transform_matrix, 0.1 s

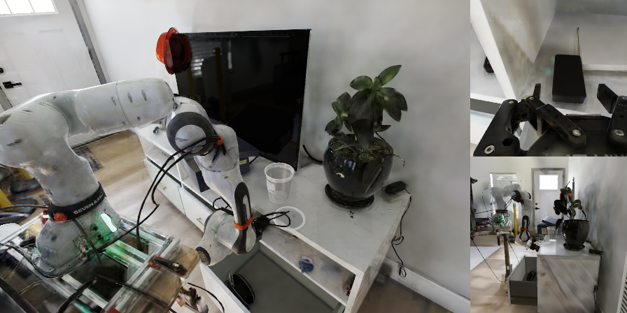R 438 -293 352, 89 -11 -44, -12 -99 -1, 79. Camera -203 -629 1168, 73 45 -52, 48 -88 -9
matrix: 0.434 -0.124 0.893 0.438 -0.063 -0.992 -0.107 -0.293 0.899 -0.010 -0.438 0.352; gripper: 0.079

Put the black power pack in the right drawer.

matrix: 0.418 -0.107 0.902 0.441 -0.050 -0.994 -0.094 -0.294 0.907 -0.006 -0.421 0.344; gripper: 0.078
